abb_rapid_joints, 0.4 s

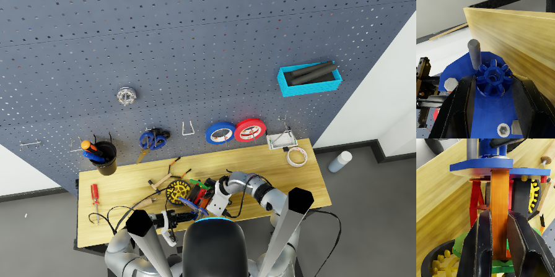R joints -65 -32 69 34 -15 -38 41, 264 2 108, -9 57 -82, 45 76 48, 13. L joints -35 43 -62 40 92 -24 57, 213 58 70, 17 -94 -31, 20 34 -92, 31. Camera 6 17 1128, 43 -3 -90, -4 -100 1
T_ROB_R: MoveAbsJ [-65.4,-31.9,68.6,33.6,-14.9,-37.7,41.3], vmax, fine, tool0;
T_ROB_R: g_MoveTo 12.9;
T_ROB_L: MoveAbsJ [-35.0,43.3,-62.5,39.6,92.3,-24.1,56.6], vmax, fine, tool0;
T_ROB_L: g_MoveTo 30.7;

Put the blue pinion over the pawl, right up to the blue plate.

T_ROB_R: g_MoveTo 0.0;
T_ROB_L: MoveAbsJ [-36.2,42.1,-62.5,40.8,92.2,-24.8,56.4], vmax, fine, tool0;
T_ROB_L: g_MoveTo 18.9;
